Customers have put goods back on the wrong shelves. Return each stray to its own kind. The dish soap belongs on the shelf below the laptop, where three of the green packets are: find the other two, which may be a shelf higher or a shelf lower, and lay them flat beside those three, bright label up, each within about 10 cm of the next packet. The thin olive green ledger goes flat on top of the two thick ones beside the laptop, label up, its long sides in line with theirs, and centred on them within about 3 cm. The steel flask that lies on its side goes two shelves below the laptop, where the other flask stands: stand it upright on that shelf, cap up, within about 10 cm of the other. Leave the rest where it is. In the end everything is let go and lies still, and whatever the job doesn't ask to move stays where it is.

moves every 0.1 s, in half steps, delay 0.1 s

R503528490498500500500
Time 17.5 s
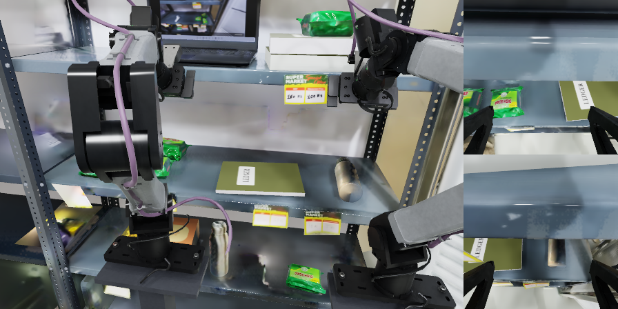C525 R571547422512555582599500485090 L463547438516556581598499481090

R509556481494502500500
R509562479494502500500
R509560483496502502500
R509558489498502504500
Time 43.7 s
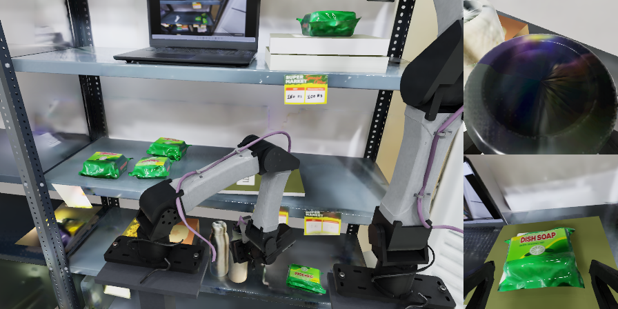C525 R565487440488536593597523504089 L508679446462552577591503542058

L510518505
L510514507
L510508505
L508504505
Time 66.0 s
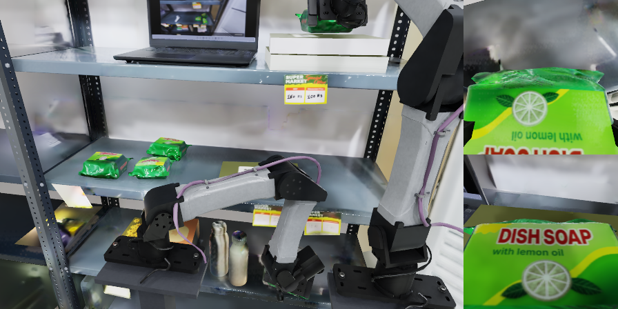C525 R558505455495544590600500506084 L544686420521571568590513459084

L496412468508504473490
L500410472508504473490
L498410474508504473490
L494410476509504477490
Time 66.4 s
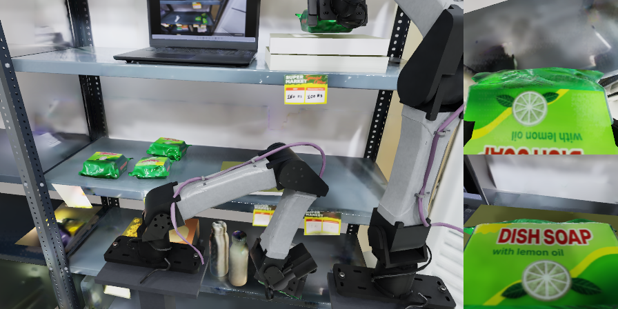C525 R558505455495544590600500506084 L539676413523570568590512457084

L491412479507504480490
L493408480507504480490
L495406482507504478490
L497410482507504480490
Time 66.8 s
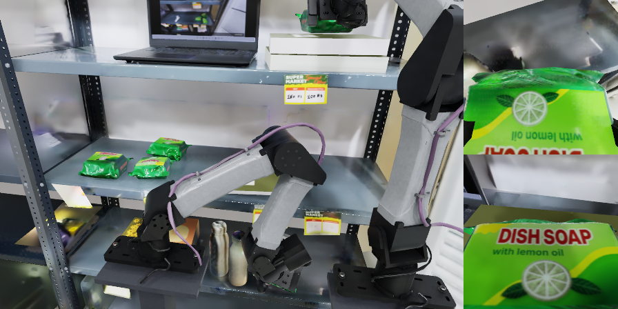C525 R558505455495544590600500506084 L533664409526569568589511456084

L499408482509506479490
L499408480509506481490
L497410480509506483490
L495410484509504483490
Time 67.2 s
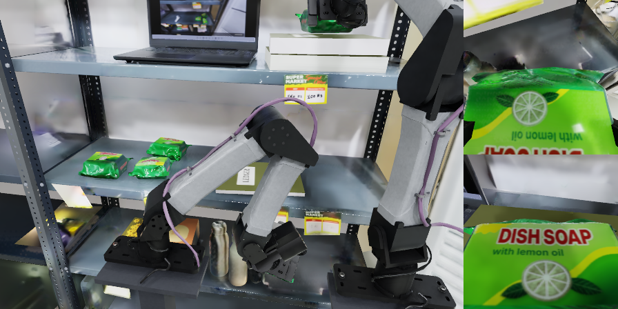C525 R558505455495544590600500506084 L531650406530566569588509453084

L493410486509504485490
L489416489509504489490
L488416493511504489490
L486414497511504491490
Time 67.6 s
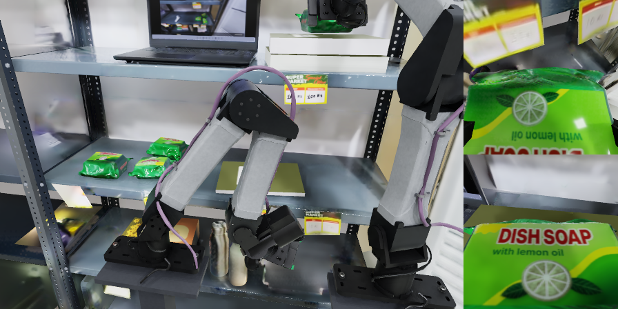C525 R558505455495544590600500506084 L530636403535561571587506451084

L486420501512504493490
R502466494504500500490 L485406513514502493490
R503432488508500499490 L484396525516504493490
R496426464510500501490 L480402539516502495490
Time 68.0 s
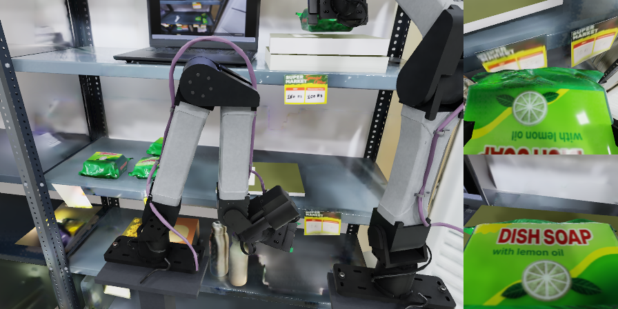C525 R559500454495542591600500506084 L527621404539556573587503451084

R486446441506498500490 L479416549516500497490
R479484429 L483438549514502501490
R473498420494496498490 L483452549510504503490
R478494409498496500490 L487454551508506499490
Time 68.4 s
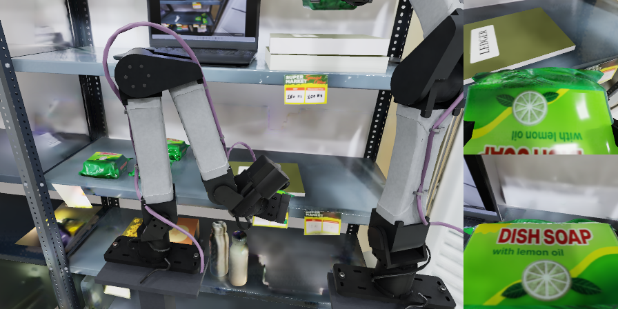C525 R554491445492537592600500508084 L521607414534550580590507457084

R482490401502498502490 L493452555506508496490
R491492424 L508464536504512494490
R490504435502500502490 L510468537505514492490
R486522441498500500490 L509468544505516492490
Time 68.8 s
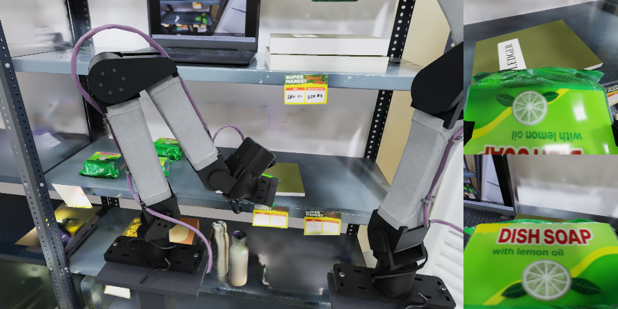C525 R552486431489532594599501511084 L516603421530549582591510460084

R474534434496496500490 L504460556505514488490
R479520451 L513458545509514483490
R483528455498498502490 L517456543511518483490
R481544457496500502490 L517454549511520483490
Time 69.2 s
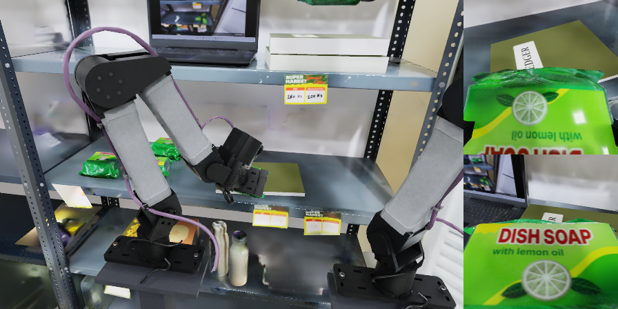C525 R548489420484533593599501516084 L509603429526552582592511463084

R469564452494498500490 L508446564513518479490
R474548470 L519444553517516479490
R477548485496502502490 L525438552519520479490
R474554498496506502490 L526430560523522477490
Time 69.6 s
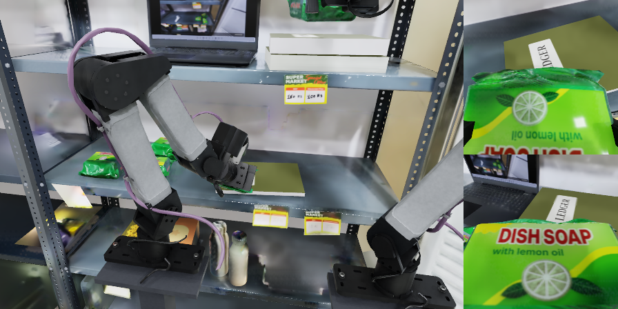C525 R543499412479537591598501522084 L502604435523555580593512465084

R464574496494504500490 L515424577524520474490
R466562498 L523420571526518474490
R468560506496506502490 L531414572530524474490
R469558510498508504490 L529412576533526476490
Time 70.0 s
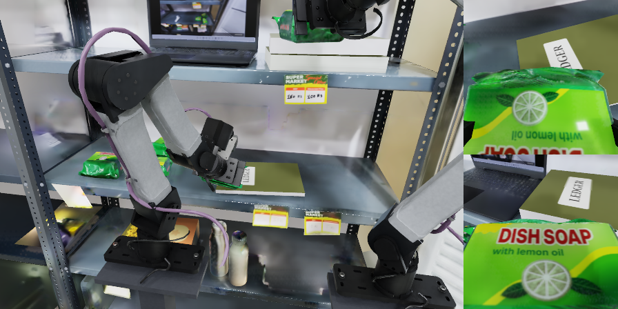C525 R537508410478541588597501524084 L495603441521556580594510468084

R462572508496506502490 L515412585535524476490
R470558508496506502490 L521412577535522478490
R471558510498506502490 L523408577537524480490
R467560512498508502490 L517406581539526481490
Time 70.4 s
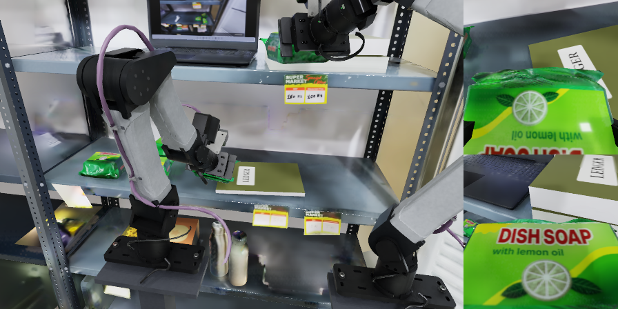C525 R532518410477544587597502525084 L489603448521556580595508470084

R461576513496506500490 L508406590539526481490
R469562510498506498490 L511408579541524481490
R467562514498508498490 L511408577541524483490
R463566516498508498490 L509406580543528485490
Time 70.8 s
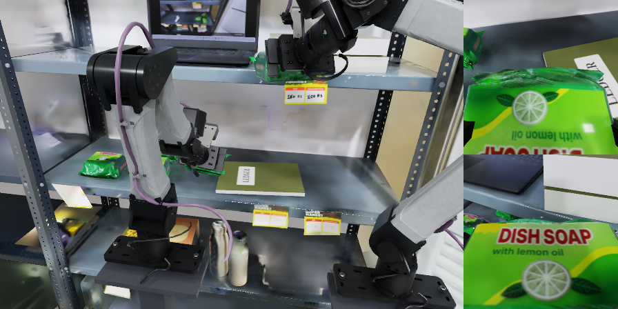C525 R526527411476546585597503526084 L482601455521556580596506472084

R457580519496510496490 L500404588543528485490
R467570516496508494490 L503404580545526487490
R467568520498508494490 L503402578547526489490
R467566522500510496490 L501404578547530489490
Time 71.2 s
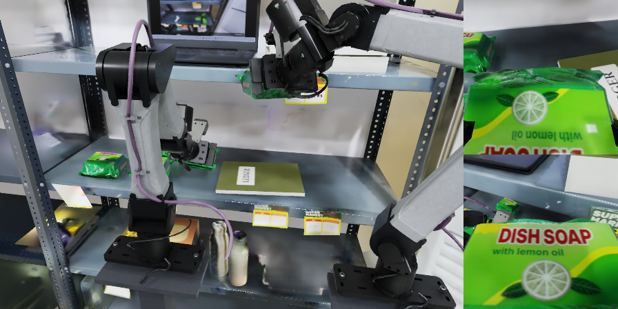C525 R519538413477549584597503525084 L474600462522554581596503472084

R459576525500510496490 L492404587545530489490
R467568520500508494490 L495406578546526491490
R469570524500508494490 L495404576548528495490
R470566528500510496490 L493408573548530495490
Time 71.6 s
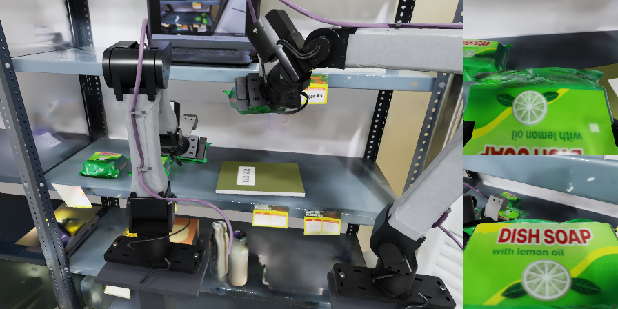C525 R513547416478551583597502524084 L467598468522552583597501474084

R462574534500510494490 L483410579546532495490
R474564528500510494490 L488410569546528497490
R478568529499510492490 L488408569548530499490
R478566533502510494490 L488414567546532499490
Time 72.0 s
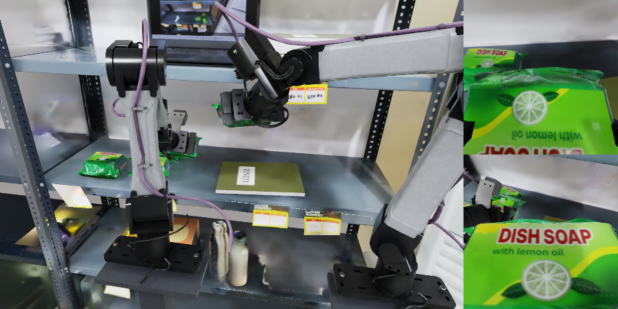C525 R506556420479553582597502523084 L458596474522549584597500474084

R471572542502510494490 L479418574546532499490
R480566533499508492490 L486420563544530499490
R482566537499510492490 L484418561544530501490
R483564541502510494490 L484420561544532501490
